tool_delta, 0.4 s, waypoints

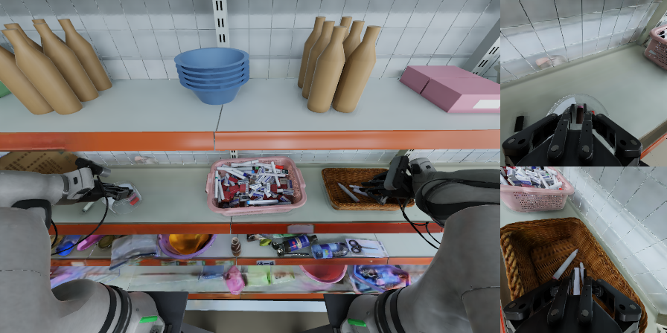R 450 571 446, -40 72 57, 53 -32 78, 23. L -488 574 433, 27 78 56, 90 0 -43, 23. Camera 622, 0 71 70, 100 1 0

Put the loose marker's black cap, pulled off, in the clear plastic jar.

R549514454488518494501 L528467434499519500499
